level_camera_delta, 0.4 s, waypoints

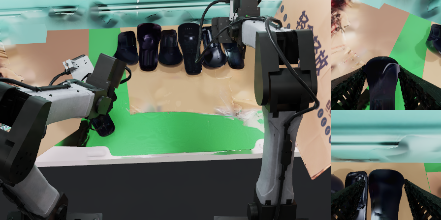R 185 895 788, -3 75 66, 100 0 5, 83. L -198 893 576, -33 73 60, 87 -2 49, 66. Camera 931, 0 86 51, 100 0 0

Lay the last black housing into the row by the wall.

R500463489500500500501 L500481502500500500482
